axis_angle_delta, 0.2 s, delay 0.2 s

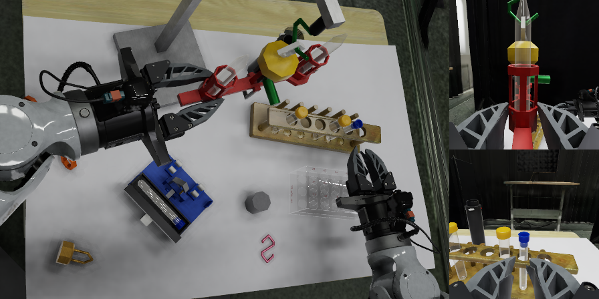R 334 -404 113, 99 1 -17, 1 -100 1, 18. L 380 -47 300, 26 -96 0, -96 -26 0, 29. Camera 149 203 924, 22 -38 -90, -10 -93 37

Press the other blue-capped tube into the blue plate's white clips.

right position: 1.2 0.0 -0.2; rotation: -0.01 -0.09 -1.00 0.4; gripper: 2.4
left position: 0.0 0.0 0.0; gripper: 0.1
